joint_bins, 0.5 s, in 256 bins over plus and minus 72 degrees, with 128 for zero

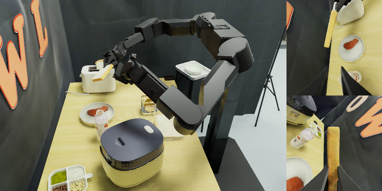R joints -72 41 85 -77 -15 14 -25, 576 -108 312, 43 89 -17, 57 -13 81, 11. L joints 60 -37 -48 97 32 -43 -41, 517 74 353, 53 -65 -54, -76 -8 -65, 23. Camera 498 1072 922, -9 -82 -56, -99 11 0

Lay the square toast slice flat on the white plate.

128 128 128 128 128 128 128 27 134 140 120 119 85 122 165 87
